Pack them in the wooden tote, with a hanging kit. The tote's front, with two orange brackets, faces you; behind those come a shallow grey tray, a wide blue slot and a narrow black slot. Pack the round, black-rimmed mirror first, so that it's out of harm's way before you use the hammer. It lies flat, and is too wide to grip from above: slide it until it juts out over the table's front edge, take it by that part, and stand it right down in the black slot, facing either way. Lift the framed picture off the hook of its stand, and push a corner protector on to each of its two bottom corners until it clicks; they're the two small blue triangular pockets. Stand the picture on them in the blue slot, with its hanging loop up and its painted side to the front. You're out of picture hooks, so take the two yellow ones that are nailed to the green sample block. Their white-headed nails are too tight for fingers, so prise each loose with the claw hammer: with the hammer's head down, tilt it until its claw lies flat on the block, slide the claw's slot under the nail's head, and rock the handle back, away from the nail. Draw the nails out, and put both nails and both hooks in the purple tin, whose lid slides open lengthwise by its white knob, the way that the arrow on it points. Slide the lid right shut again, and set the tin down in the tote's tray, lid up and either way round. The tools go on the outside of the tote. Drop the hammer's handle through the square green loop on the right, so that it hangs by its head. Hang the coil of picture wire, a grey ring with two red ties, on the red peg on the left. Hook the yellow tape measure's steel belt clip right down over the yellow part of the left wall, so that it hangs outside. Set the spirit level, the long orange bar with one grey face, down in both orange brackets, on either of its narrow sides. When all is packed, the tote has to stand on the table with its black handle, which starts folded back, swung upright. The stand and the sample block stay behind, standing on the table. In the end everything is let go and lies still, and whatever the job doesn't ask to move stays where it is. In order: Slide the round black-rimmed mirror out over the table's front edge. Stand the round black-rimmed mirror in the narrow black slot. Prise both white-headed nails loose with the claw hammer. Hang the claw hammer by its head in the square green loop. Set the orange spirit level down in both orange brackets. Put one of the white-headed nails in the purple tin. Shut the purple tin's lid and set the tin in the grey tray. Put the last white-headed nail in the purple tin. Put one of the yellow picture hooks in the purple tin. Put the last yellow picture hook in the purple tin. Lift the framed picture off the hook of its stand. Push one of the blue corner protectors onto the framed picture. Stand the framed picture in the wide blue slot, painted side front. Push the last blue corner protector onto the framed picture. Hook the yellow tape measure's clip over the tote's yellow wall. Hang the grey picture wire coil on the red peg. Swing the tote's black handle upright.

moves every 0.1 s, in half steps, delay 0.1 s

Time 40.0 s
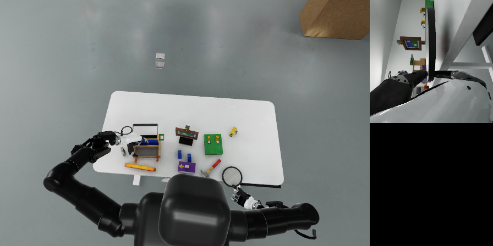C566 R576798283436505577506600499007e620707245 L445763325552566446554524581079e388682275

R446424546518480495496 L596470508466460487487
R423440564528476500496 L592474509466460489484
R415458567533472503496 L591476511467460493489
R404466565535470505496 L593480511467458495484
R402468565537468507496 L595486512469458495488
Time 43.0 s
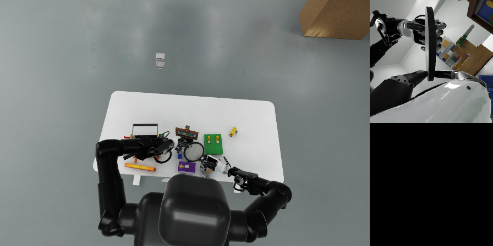C566 R524775316408463515481574564007e606723266 L512761332594534499474574562006e426686303

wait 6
R500500500500500500524
R500500500500500500524
R500500500500500500514
hold
hold
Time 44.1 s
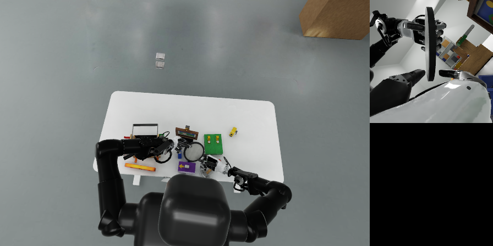C566 R524775316408463515481574564021e606723266 L512761332594534499474574562006e426686303

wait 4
R522512497
R546522493
R538522494510492488500 L472504490501516490497
R516512498521484481500 L444510480501534480497e434494477
R507502507529478476500 L399506489503538477497e410488463
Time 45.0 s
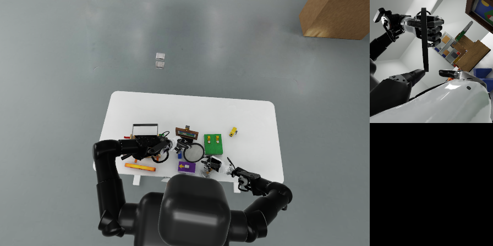C566 R530779314406467509481572567021e606722266 L509761329595529489485575565006e422685301

R507504507532476473500 L383484501510540474497
R508504511538474468500e504484512 L371476517517532481497
R509506509541472466500e503482510 L370472523521524489497
R512502514544472467506 L380462534528516496497
R514504512543470465506 L381460542535512503497
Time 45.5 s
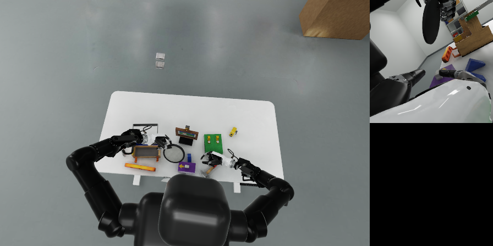C566 R531781314402496478480553582022e607718269 L482756329590517460521564574006e403682291

R518506513543470465506 L390456551542506514497
R518504513543472465505 L393454558546498524497
R522502513543472465505 L412458560549494531497
R528502512541472466505 L424468560548492537497
R536502513543472463506 L444488557545490542497
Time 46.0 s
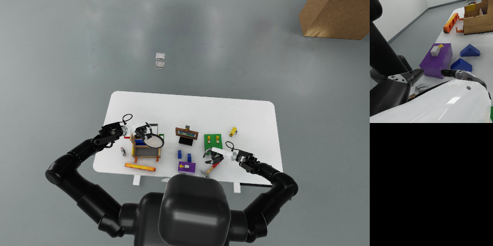C566 R536784315417539460468526591027e608710273 L456747342581550469514535593006e394674281

R538500513543472463505 L456502557543488544497
R546498513543472463506e517466489 L472540545534490539497
R551498515543472463505e516468485 L486574541528492536497
R555500516543474465506 L498592516513496522497
R558504512541474466506 L508588503503500510497
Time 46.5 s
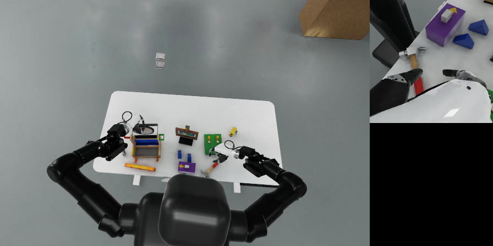C566 R548786317449578465449505586032e611701271 L446755356558581499497504600007e395673283

R559520505541476464505 L502556498
R555532504543476461500 L501524496
R534552495534478469500 L498504500
R513568492526482474500
R501548490512490486500
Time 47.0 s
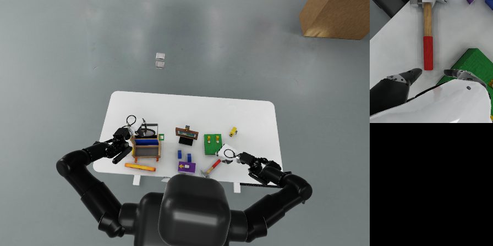C566 R561795318484598490431496572034e613698269 L447764356556583499497503600007e399678287

R493514491
hold
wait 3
L500504500498498500497
L502506500
L502514500
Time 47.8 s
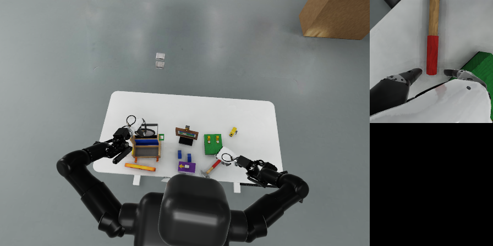C566 R561799317487599493429496570034e612701270 L447765356556583499496503600007e399679287

L502520500
L502532498
L499548494
L496560486492498503497
L498560484492500503496
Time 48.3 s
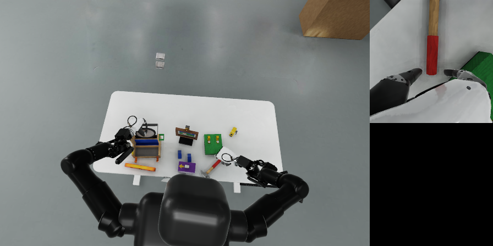C566 R561799317487599493429496570034e612701270 L447769358556583502496501600007e400682289

L500500500500500500496
L500500500500500500496
L498494500
L498496502
L500496498
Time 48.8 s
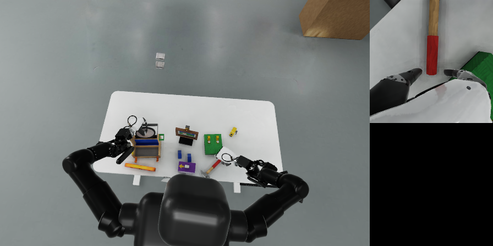C566 R561799317487599493429496570034e612701270 L447769360556582503496499600008e401683290

hold
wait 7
L500486500
L500472500
L501478504
L501490504
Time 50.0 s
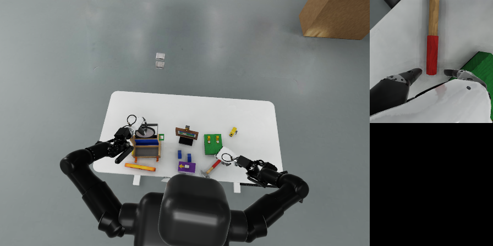C566 R561799317487599493429496570034e612701270 L447766359556583503496500600008e400681289

hold
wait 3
L501500494510506499496
L502500486520510497496
L496508476522512497496
L496508476522512497496
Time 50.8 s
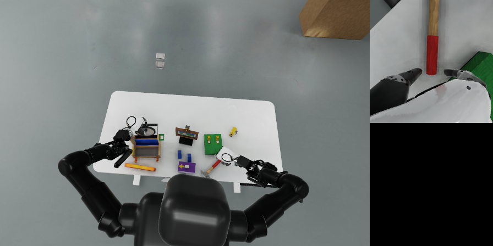C566 R561799317487599493429496570034e612701270 L448764358558581509501489599008e398681287

L496518484510506499496
L497526490e491530491
L500536498e495540495
L491554493
L492562487
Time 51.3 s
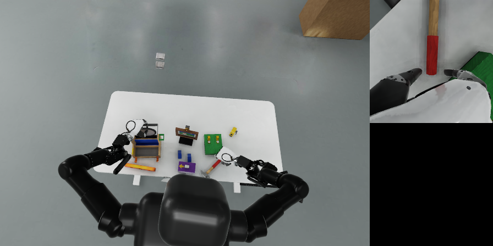C566 R561799317487599493429496570034e612701270 L448766358560578514505478598008e396687285

L493574477490500503495
L492578473488500504495
L492584473486500504495e503554495
L492584473486500504495e503554495
L491584465484498504495
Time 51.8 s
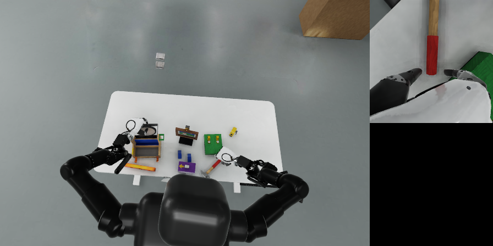C566 R561799317487599493429496570034e612701270 L448766361562577519504473596009e396691285

L494582458483500507495
L494582460483502507495
L492582461483502507495
L492582461482502505495
L492582461482500505495
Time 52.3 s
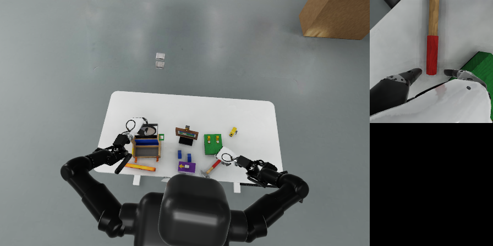C566 R561799317487599493429496570034e612701270 L448766361561577518504474597009e396691284

L492582461485500506495
L494582460485500506495
L492582461482500505495
L492582461482502505495
L494582460483502507495
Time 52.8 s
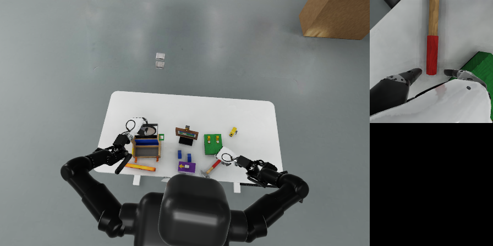C566 R561799317487599493429496570034e612701270 L448766361561577519503474597009e396692284

L494582460485500506495
L500500500500500500495
hold
L499496496
L499496496
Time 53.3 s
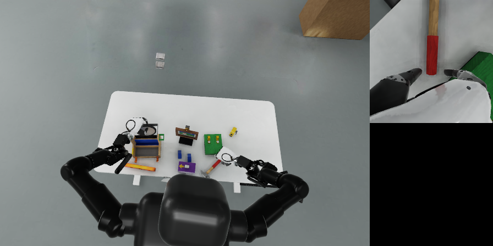C566 R561799317487599493429496570034e612701270 L448766361561577518504474597009e395691284

hold
hold
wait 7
L500490500
L500480500
L500484502
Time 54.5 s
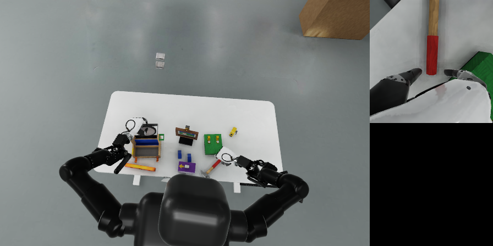C566 R561799317487599493429496570034e612701270 L448765360561577517504475597009e395690284

L498492502
hold
hold
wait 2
L501504492506502501495
L499508482514506500495
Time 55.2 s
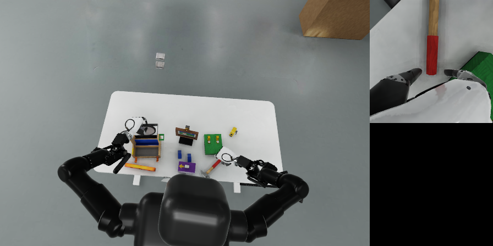C566 R561799317487599493429496570035e612701270 L448763361561577518504474596009e394690283

L494516473514506500495
L492518471514506502495e482532472
L493522481508504501495e486536476
L487540484
L493544493
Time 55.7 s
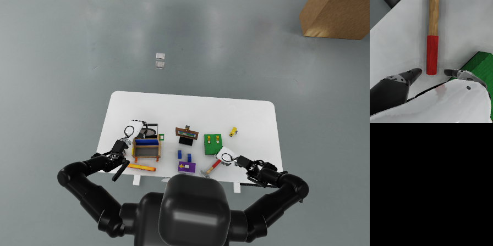C566 R561799317487599493429496570035e612701270 L447766356562575524509463592009e392695280

L504542499
L502544498e504548487
L502540498e501550482
L495542491
L499534492
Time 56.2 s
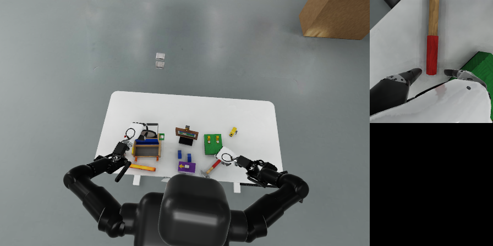C566 R561799317487599493429496570035e612701270 L447774357562575525509462592009e393704278

L504514497
L502506498e499512490
Le497510490
L497510494
L497506496
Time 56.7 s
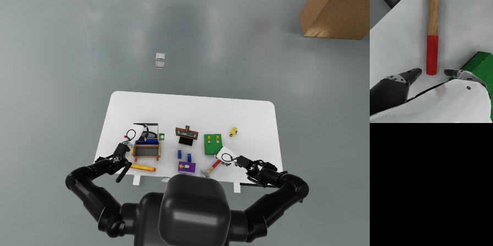C566 R561799317487599493429496570035e612701270 L447777356562575524509463592009e394707277

L500504498
hold
hold
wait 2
R496516499 L500502498500500500521
R492530497502498500500 L500502500500500500521
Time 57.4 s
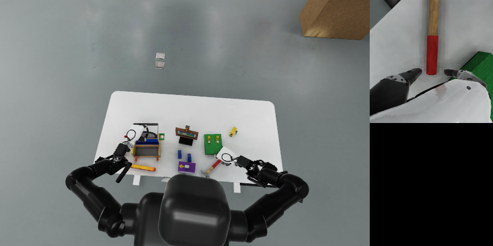C566 R561800317487599493429496570035e612701270 L447777356562575524509463592010e393707277

R491532493 L500500500498500500512
R495526493 Le493516481
R497518494 L485482492e479502469
R499514494 L462476477
R499510496498500500462 L471472494
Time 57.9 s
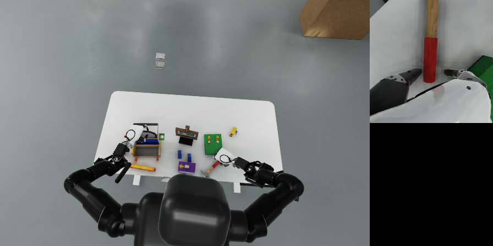C566 R559805317487599494428495569035e610705272 L446775355562575523509464593021e392708274

R501506496500500500462 L486486504
R499502496500500500486 L499494504
R501502496498500500485 L501494504
R501502496498500500485 L499494504
R502502498 L499494504
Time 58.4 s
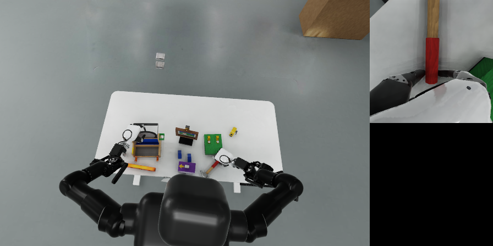C566 R559806316487599494428495569018e610706272 L443773354562575523509464593021e390705272

hold
hold
hold
hold
R504490501
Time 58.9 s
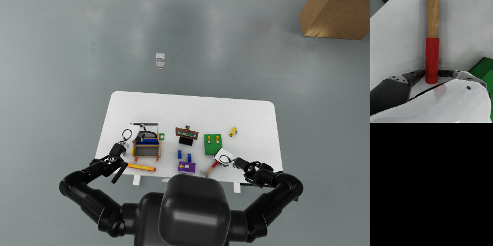C566 R559806316487599494428495569018e610705272 L443773354562575523509464593021e390705272

R507476505
R505464509
R504460514
R504450514
R502440512
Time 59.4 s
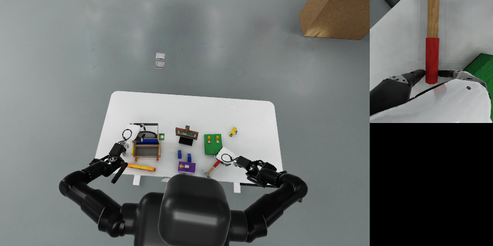C566 R561800316487599492428496570018e612701270 L443773354562575523509464593021e390705272

R499438510
R497438507
R490438501
R486438498
R481442493
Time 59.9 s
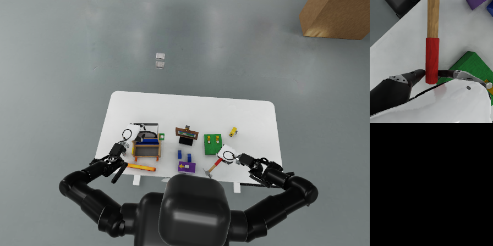C566 R560786316487599492428497570018e615693266 L443773354562575523509464593021e390705272

R478446489
R471456480
R466462477
R466470475
R468474478
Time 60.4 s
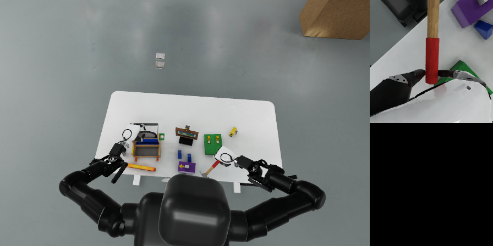C566 R554776310487599492428496570018e617687261 L443773354562575523509464593021e390705272

R480468489
R492458501
R497468507
R497484507
R497494505
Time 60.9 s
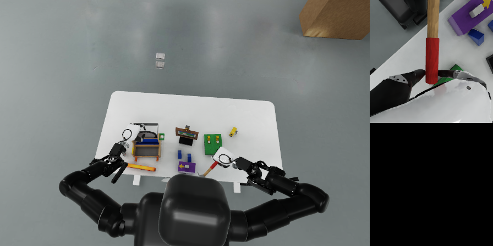C566 R551770307487599493428496570018e618685259 L443773354562575523509464593021e390705272

R497494505
R497494505
R497496505
R498498502
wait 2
R497494505488512502490 L478476491496506513500
R495492507477522505490 L457452482490510526500
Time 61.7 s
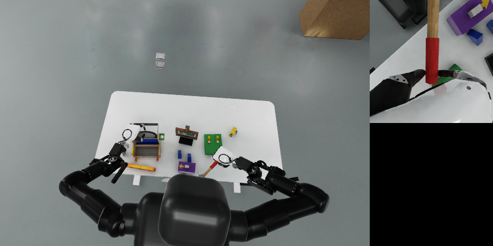C566 R551769308486599491430497571018e618685259 L443772354561576522511465593021e389703271

R494490511475522508490 L435430481487514538511
R496490511473524508490 L430428476486516544511
R494486513469526511490 L432432478487518546515
R494482515468528515490 L438440477485518549512
R494478515466530519490 L442446478483518549511
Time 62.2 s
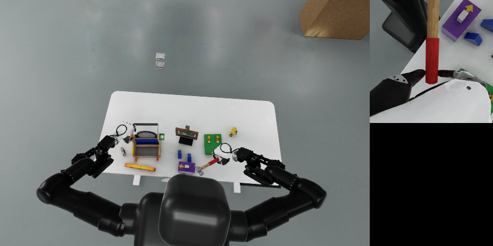C566 R548766310473591470448513584018e616684263 L428760346530595501534489593035e383684265

R496478515463530522490 L448448479485518547508
R496474517464532528490 L453448483486518542505
R497470519464534532490 L457450482487516538500
R500470516463532536490 L479466493495508521500
R500470514463532538490 L498484502
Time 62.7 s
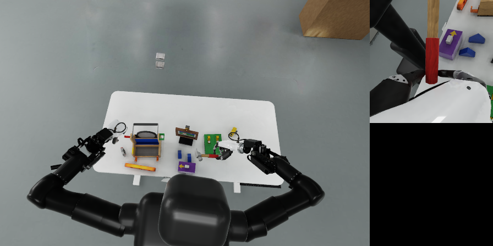C566 R546757314440566455468532589018e615685265 L415750339491598484546519587042e383676262

R500470514463532540490 L502496502
R500468514466530543490
R500470514468528545490
R500472512469528547490
R501474510471526549490
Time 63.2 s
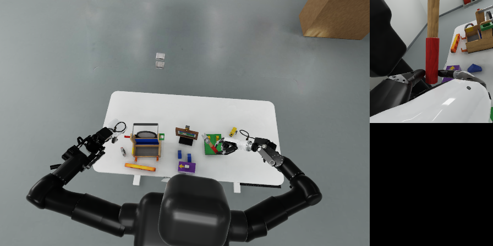C566 R546747319410521462475547584018e616689265 L415748339489598484546519587043e383675262

R501476508471526551490
R501478508471526551490
R499480508471524551490
R499482510473522552490
R499484508476522554490
